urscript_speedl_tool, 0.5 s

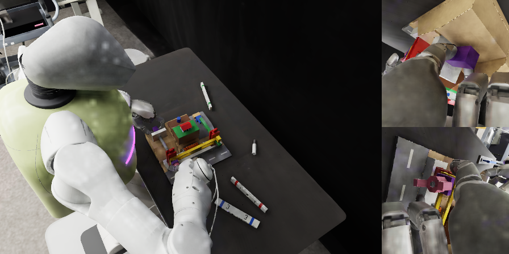R -47 954 517, -63 74 22, -75 -52 -40, 61, tips -49 -57 204, -45 -128 202, -20 -74 103, 1 -77 96, 20 -84 87. L -147 953 699, 38 86 -34, 80 -12 58, 20, tips -43 79 197, -42 108 198, -20 74 102, 0 76 96, 18 82 86. Camera 1023, 0 80 60, 100 0 0

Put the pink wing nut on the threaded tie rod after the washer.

speedl(in_tool([-0.006, -0.002, 0.004, 0.61, 0.00, -0.35]), a=5) # right
rq_move(98) # right
set_thumb([0.000, 0.000, 0.000]) # right
set_index([0.000, 0.000, 0.000]) # right
set_middle([0.000, 0.000, 0.000]) # right
set_ring([0.000, 0.000, 0.000]) # right
set_little([0.000, 0.000, 0.000]) # right
speedl(in_tool([0.000, 0.000, 0.000, 0.00, 0.00, 0.00]), a=5) # left
rq_move(255) # left
set_thumb([0.000, 0.000, 0.000]) # left
set_index([0.000, 0.000, 0.000]) # left
set_middle([0.000, 0.000, 0.000]) # left
set_ring([0.000, 0.000, 0.000]) # left
set_little([0.000, 0.000, 0.000]) # left
